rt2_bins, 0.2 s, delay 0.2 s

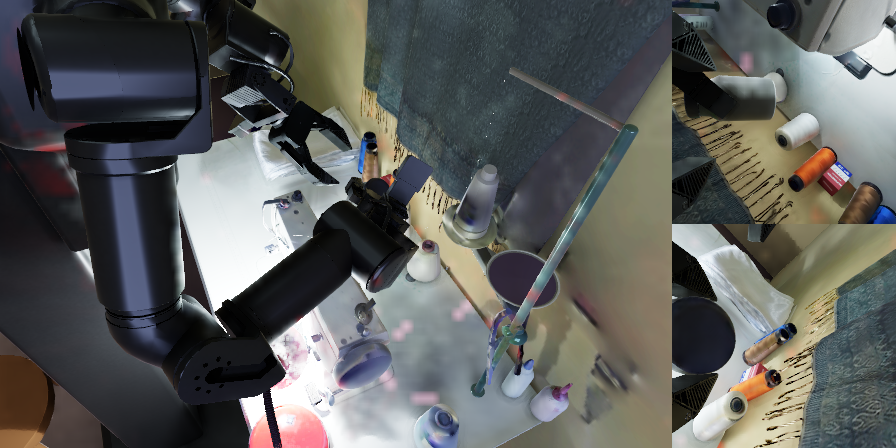R 374 -42 228, 36 80 -49, 67 -58 -46, 64. L 323 -4 287, 62 -27 -73, 66 68 32, 77. Camera 25 -638 910, 27 60 -75, 91 -41 0

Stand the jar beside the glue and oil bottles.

0 132 106 122 125 128 126 198 124 131 135 128 128 128 64
